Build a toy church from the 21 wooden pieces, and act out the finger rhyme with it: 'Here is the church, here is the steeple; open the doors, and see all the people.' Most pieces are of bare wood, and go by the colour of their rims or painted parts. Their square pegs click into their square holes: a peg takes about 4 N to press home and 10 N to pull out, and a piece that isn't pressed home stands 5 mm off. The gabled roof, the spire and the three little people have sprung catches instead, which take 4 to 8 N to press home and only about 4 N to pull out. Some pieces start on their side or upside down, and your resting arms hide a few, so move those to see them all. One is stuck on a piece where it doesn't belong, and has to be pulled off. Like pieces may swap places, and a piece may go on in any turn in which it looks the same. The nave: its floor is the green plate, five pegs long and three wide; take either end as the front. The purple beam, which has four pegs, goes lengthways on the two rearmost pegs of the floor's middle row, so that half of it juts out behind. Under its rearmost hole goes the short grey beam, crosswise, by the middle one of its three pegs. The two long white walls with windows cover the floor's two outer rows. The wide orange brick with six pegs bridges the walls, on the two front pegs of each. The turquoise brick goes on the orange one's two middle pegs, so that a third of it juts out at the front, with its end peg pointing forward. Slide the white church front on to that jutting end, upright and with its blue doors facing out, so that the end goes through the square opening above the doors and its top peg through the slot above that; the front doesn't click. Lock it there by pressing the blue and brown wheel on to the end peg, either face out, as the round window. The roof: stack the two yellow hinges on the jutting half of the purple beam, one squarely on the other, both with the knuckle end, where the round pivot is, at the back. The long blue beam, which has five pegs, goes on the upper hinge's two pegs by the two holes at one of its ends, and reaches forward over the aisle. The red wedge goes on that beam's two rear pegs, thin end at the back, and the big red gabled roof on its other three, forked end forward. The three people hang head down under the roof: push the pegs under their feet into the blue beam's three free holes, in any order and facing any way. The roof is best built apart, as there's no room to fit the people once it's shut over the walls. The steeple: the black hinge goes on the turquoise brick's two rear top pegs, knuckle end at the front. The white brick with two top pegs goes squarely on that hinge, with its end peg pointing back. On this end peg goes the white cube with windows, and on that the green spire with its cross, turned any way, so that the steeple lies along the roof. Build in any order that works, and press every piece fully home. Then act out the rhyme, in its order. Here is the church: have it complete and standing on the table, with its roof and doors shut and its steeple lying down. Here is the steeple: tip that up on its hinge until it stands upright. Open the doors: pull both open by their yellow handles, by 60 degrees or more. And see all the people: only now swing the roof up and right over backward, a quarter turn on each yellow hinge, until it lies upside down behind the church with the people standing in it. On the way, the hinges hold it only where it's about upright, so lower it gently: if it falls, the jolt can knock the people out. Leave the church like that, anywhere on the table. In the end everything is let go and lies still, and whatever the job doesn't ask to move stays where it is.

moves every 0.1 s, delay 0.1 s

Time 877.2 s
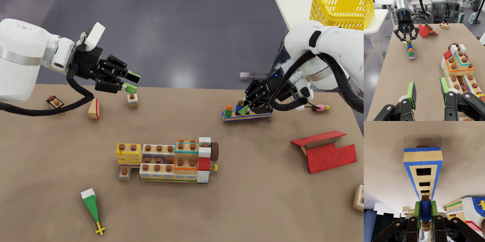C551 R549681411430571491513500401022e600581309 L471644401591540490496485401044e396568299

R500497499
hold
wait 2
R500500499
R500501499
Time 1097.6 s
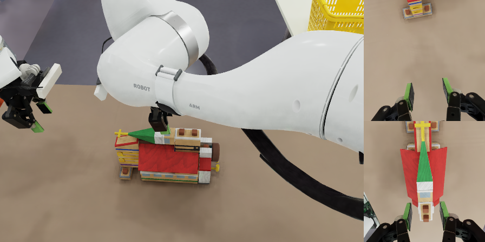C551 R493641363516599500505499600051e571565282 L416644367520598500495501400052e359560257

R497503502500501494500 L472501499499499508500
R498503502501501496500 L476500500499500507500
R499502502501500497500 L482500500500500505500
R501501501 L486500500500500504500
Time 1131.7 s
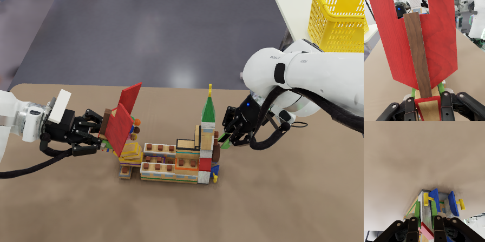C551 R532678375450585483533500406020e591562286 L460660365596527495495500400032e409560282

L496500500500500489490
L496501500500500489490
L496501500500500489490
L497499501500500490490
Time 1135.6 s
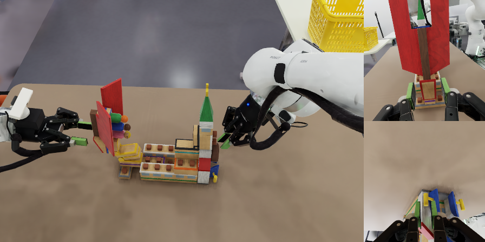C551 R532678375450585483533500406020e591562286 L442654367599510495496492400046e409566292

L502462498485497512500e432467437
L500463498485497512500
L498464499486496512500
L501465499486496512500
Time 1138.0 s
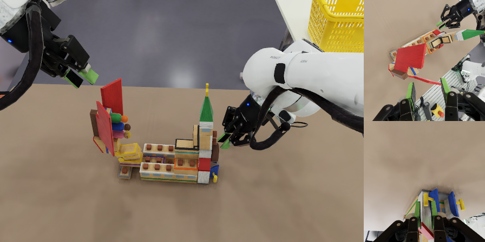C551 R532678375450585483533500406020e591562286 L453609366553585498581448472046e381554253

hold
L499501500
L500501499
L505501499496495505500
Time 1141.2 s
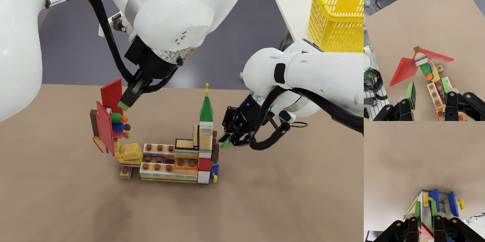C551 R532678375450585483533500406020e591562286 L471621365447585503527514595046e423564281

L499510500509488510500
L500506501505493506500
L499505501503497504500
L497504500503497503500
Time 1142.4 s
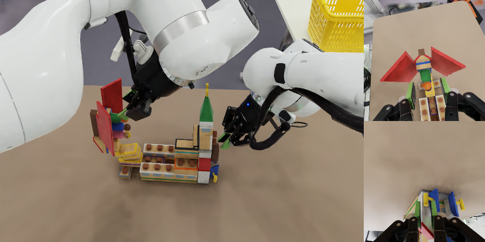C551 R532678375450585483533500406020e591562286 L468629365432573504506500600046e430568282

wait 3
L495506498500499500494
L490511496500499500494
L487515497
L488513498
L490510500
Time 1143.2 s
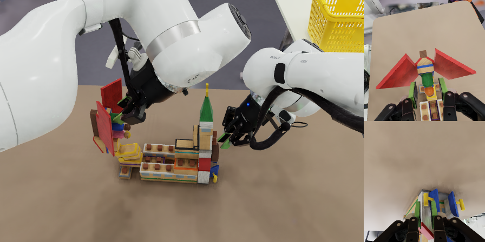C551 R532678375450585483533500406020e591562286 L464633365432573503505500600040e428566281

L493509500
L496506500
L496505499
L495504499
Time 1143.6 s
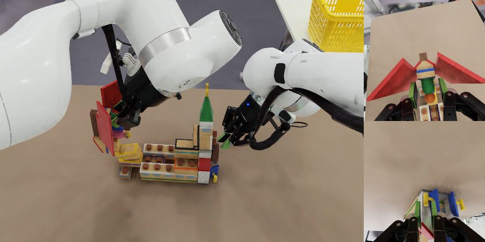C551 R532678375450585483533500406020e591562286 L462636365432573503505500600040e426565281

L494505500
L495505500
L496505500
L498502500
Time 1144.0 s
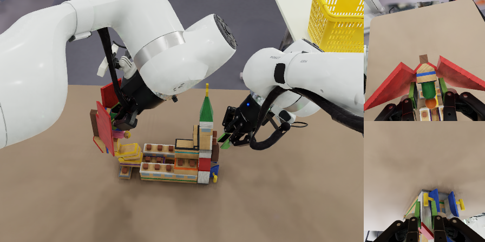C551 R532678375450585483533500406020e591562286 L460638365432573503505500600040e425564280

hold
hold
hold
hold
L500499500500500500460
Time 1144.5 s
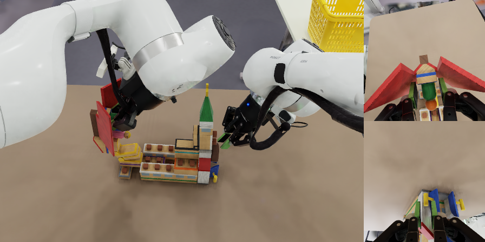C551 R532678375450585483533500406020e591562286 L459638365432573503505500600040e424564280

L500499500500500500460
L500499500500500500464
L500499499500500500470
L498499499500500499470
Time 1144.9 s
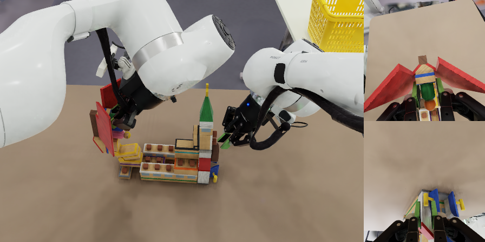C551 R532678375450585483533500406020e591562286 L459638365432573503505500600031e424564280

L496499499500500497470
L492500500500500494490
L488500500500500492490
L483501500500500488490
L480502500500500486490
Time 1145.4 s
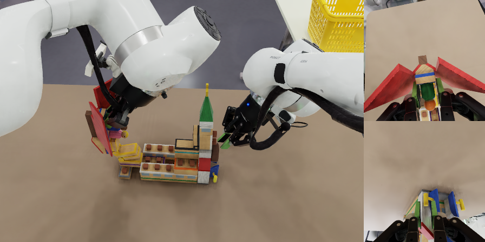C551 R532678375450585483533500406020e591562286 L456638365439579503505500600031e418561277

L478503500499500485490
L479504500500500486490
L480505501500500485490
L480506501500500485490
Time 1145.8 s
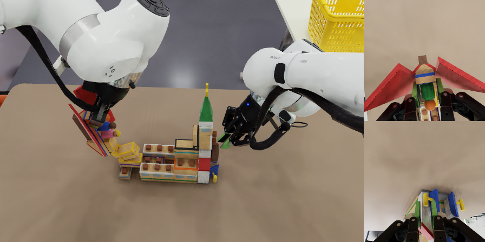C551 R532678375450585483533500406020e591562286 L449639365454589502505501600031e407556272

L479508501500500485490
L480509501500500485490
L481510501500501484490
L482510501500501484490
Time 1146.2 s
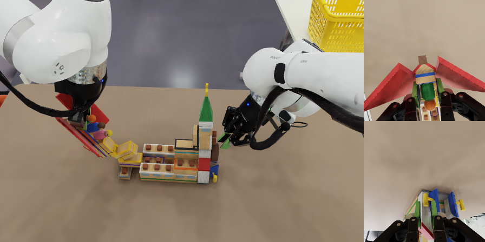C551 R532678375450585483533500406020e591562286 L440643366478597501505501600031e395554264

L483511500500500485490
L484512500500500485490
L484513500500500485490
L484513501500500485490
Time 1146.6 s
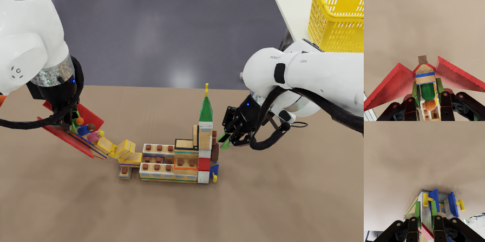C551 R532678375450585483533500406020e591562286 L433648366499600500505500600031e387553259

L485514501500500485490
L486515501500500484490
L487516501500500484490
L488516501500500484490
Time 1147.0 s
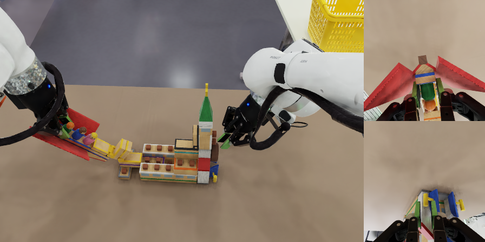C551 R532678375450585483533500406020e591562286 L427654366521598499505500600031e381554257

L489516501500500485490
L490516501500500485490
L491518502500501485490e503500511
L492519503500501485490e507500515
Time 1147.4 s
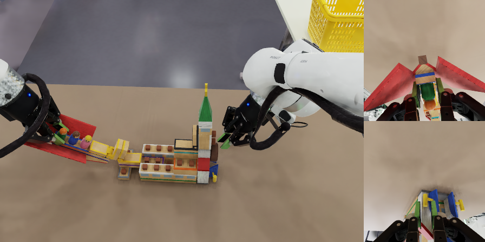C551 R532678375450585483533500406020e591562286 L423660366539592498504500600031e379554258

L493520503500500485490
L494520502500500485490
L495520502500500484490
L496519502500500485490
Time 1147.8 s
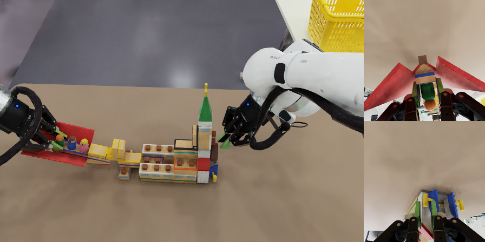C551 R532678375450585483533500406020e591562286 L420668366557582497505500600031e382554264

L498511503500500491490
L499509503500500493490
L499508502500500492490
L499511502500500490490
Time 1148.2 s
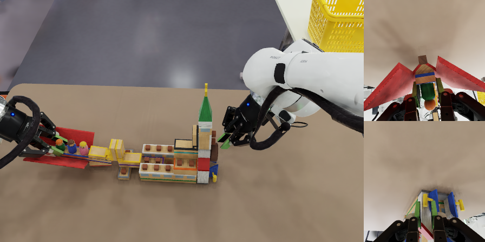C551 R532678375450585483533500406020e591562286 L419674367570571496505500600031e389556273

L499508502500500494490
L500505502500500496490
L500505501500500496490
L500507501500500494490
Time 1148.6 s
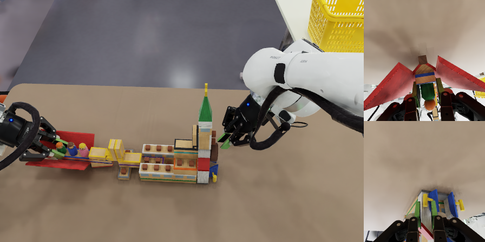C551 R532678375450585483533500406020e591562286 L419678367576565496505500600031e396558281

L500506502500500495490
L500505502500500497490
L500503502500500497490
L500502501
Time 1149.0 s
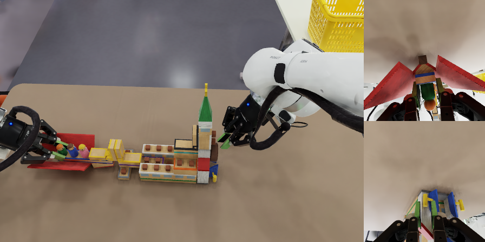C551 R532678375450585483533500406020e591562286 L419680367580560496505500600031e399560286

L500502501
L500502501
L500502501
L500502501
L500502501
L500502501
L500502501
L500502501
L500502501
L500502501
L500502501
L500502501
R501497501 L500501501500500501514
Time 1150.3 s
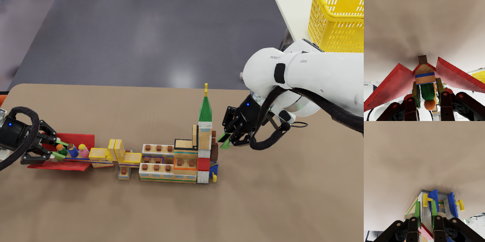C551 R532678375450585483533500406020e591562286 L419680367581558496505500600031e400561287

R503495501 L500500500500500500507
R509484503 L500500500500500500507
R515476505
R517473506 L497497500
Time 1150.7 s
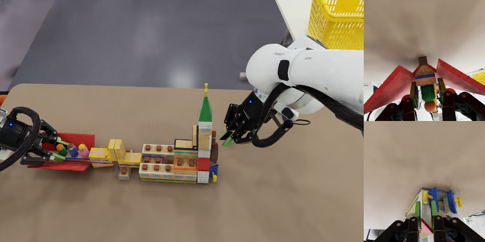C551 R533676376450585483533501406020e592562285 L419680367581559495505500600037e400561287

R515477504 L496496500
R510485503 L490490500
R508488503 L486485499
R505493502 L483473499
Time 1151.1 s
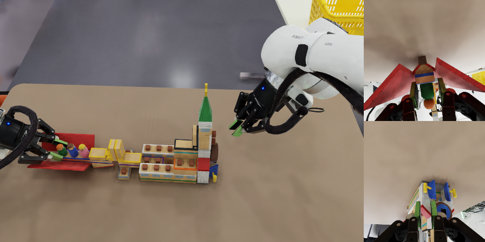C551 R539665378450585483533501406020e593560281 L417679367581559496505500600037e399560286

R503497501 L486469498
R502499500 L491475498
L495481498
R502499500 L498485499
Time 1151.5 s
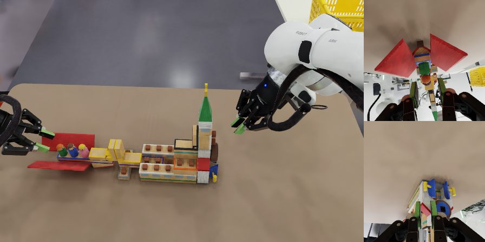C551 R540664378450585483533501406020e594559281 L412669367581558496505500600037e393558280

L498482499
R501499500 L497485498
L498489498
L499492499
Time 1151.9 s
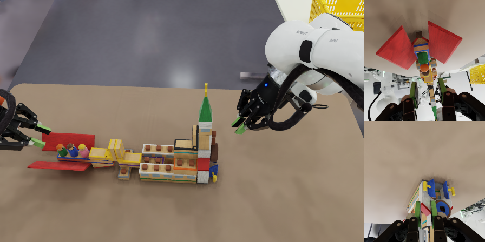C551 R540663378450585483533500406020e594559281 L411663367581558496505500600037e389556276

L498494499
R501500500 L498493499
L498492498
L498491499
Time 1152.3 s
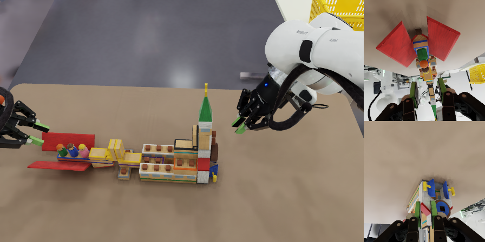C551 R540663378450585483533500406020e594559280 L411661367581558496505500600037e387556274

L498494499
L499498499
hold
hold
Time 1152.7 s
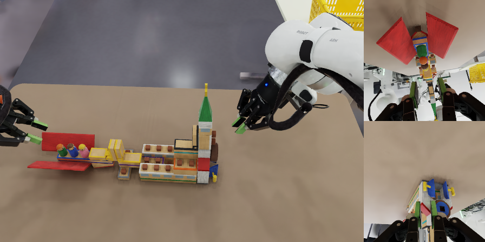C551 R541663378450585483533500406020e594559280 L410659367581558496505500600037e386556273

hold
hold
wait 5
R501494501500500500540 L498495500500500500540
R502488501500500500540 L496489500500500500540
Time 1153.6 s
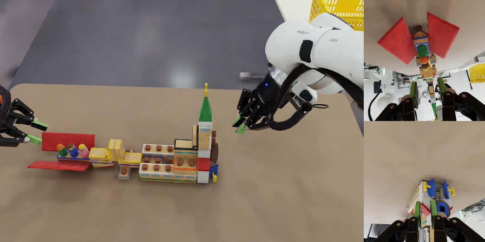C551 R541663378450585483533500406020e594559280 L410659367581558496505500600037e386556273

R504481501500500500540 L493483500500500500540
R504480501500500500540 L492482500500500500538
R504482502500500500540 L493483500500500500529
R503483502500500500538 L494484500500500500519
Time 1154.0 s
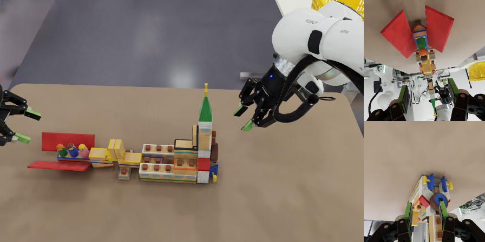C551 R542656379450585483533501406053e594558278 L408653367581558496505500600073e382555269

R503488501499500500529 L496489500500500500510
R502492500499500500520 L497493500
R500498501500500500511
hold
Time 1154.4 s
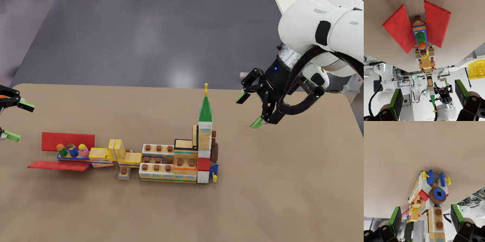C551 R543651379450585482533500406086e595558277 L406649367581558496505500600088e380555267

hold
hold
hold
hold
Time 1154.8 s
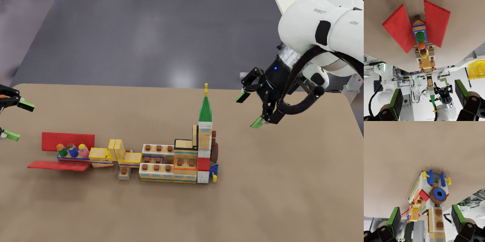C551 R543651379450585483533501406087e595558277 L406648367581558496505500600088e380555267

hold
hold
hold
hold
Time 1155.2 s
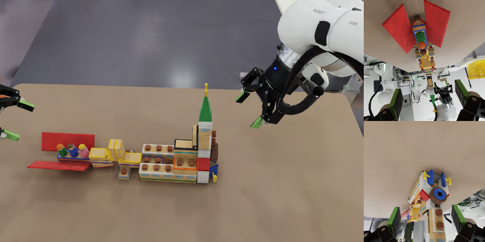C551 R543651379450585483533501406087e595558277 L406648367581558496505500600088e380555266

hold
hold
hold
hold
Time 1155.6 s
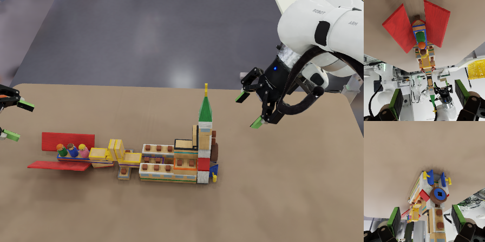C551 R543651379450585483533501406087e595558277 L406648367581558496505500600088e380555266

done
